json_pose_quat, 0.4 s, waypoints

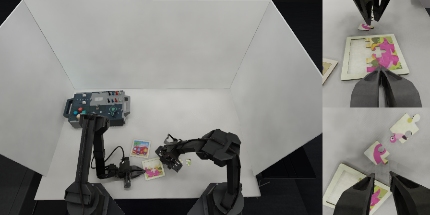R 190 -58 34, -1 0 -100, -69 -72 0, 19. L 161 71 13, 12 -92 -36, -99 -13 0, 0. Camera -109 -4 1018, 56 -2 -83, -2 -100 2
{"right": {"position": [0.190, -0.058, 0.034], "rotation": [0.001, 0.928, -0.373, -0.003], "gripper": 0.019}, "left": {"position": [0.161, 0.071, 0.013], "rotation": [0.373, 0.621, -0.544, 0.424], "gripper": 0.000}}

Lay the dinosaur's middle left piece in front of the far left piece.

{"right": {"position": [0.179, 0.014, 0.029], "rotation": [0.003, 0.830, -0.558, -0.004], "gripper": 0.018}, "left": {"position": [0.161, 0.073, -0.003], "rotation": [0.360, 0.636, -0.549, 0.405]}}
